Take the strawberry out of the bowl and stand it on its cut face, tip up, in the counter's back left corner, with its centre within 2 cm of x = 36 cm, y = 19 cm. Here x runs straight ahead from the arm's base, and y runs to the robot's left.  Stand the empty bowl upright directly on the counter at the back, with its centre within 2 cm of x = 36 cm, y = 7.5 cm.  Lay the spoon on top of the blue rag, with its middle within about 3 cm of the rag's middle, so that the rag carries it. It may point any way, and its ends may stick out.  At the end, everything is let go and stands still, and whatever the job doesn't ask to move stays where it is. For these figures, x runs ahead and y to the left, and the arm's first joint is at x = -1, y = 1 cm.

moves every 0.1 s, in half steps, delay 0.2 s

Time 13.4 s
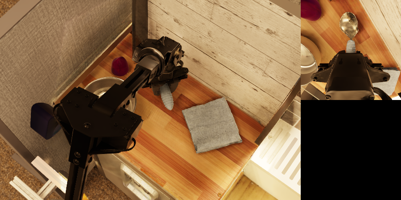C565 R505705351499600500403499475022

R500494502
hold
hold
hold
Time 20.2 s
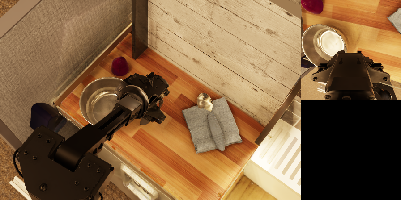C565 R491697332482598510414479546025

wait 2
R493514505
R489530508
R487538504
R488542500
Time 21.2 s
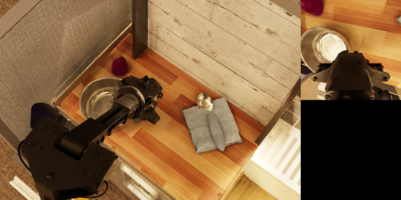C565 R489703334482598513414478546009

R500506498
R502504498
R500488498
R500470498
R500460502
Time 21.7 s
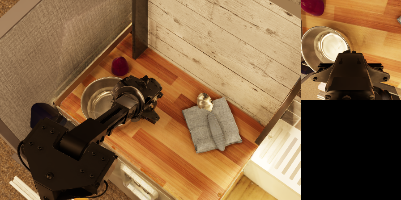C565 R489703334482598513414478546005

R500458500
R500470502
R503482506
R502490502
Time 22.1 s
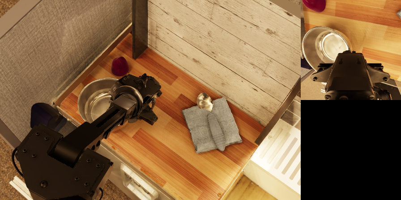C565 R488699333480597510415478548004

R500492502
R500492502
R500492502
R500492502
R500494502
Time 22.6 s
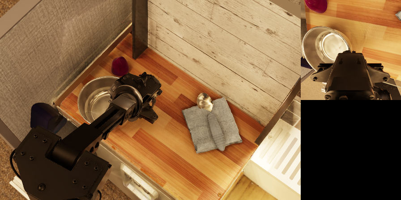C565 R488698333480597511415478548004

hold
hold
hold
hold
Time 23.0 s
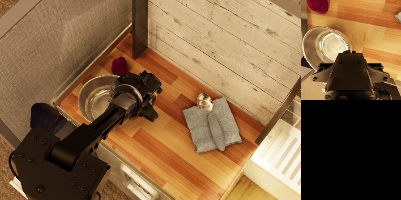C565 R488697333481597511415478547004

R522500508
R546500516
R563502523
R574508519
R573508520
R573508520
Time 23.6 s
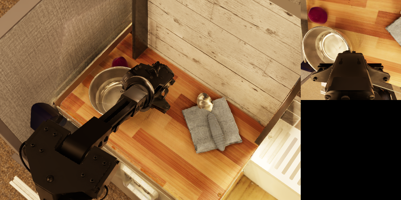C565 R495695338481597512414478547004

R570508518
R566508517
R542508509
R533518504
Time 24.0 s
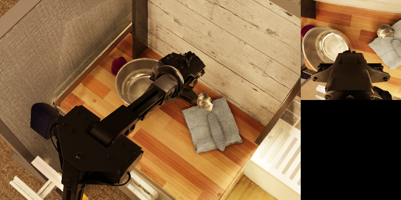C565 R508695343481597512415478547004

R529524503
R529526503
R525522502
R514522500
